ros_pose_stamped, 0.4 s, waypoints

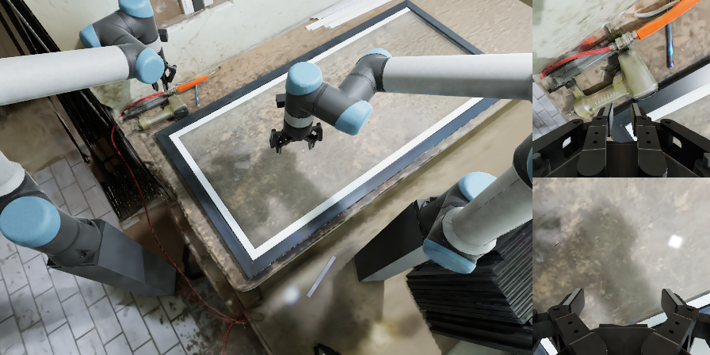R 198 -113 166, 0 0 -100, 10 -100 0, 85. L 474 307 165, -1 9 -100, -1 -100 -9, 22. Camera -285 -7 958, 44 -2 -90, -6 -100 -1
right_pose: {position: {x: 0.1983, y: -0.1133, z: 0.1657}, orientation: {x: 0.999, y: 0.049, z: -0.001, w: 0.001}}
right_gripper: {position: 0.0849}
left_pose: {position: {x: 0.4744, y: 0.3070, z: 0.1649}, orientation: {x: -0.999, y: 0.005, z: 0.006, w: 0.044}}
left_gripper: {position: 0.0216}

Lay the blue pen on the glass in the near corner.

right_pose: {position: {x: 0.2241, y: -0.2619, z: 0.1974}, orientation: {x: 0.999, y: -0.054, z: -0.001, w: 0.001}}
right_gripper: {position: 0.0850}
left_pose: {position: {x: 0.5318, y: 0.2313, z: 0.0966}, orientation: {x: -0.997, y: -0.048, z: 0.004, w: 0.051}}
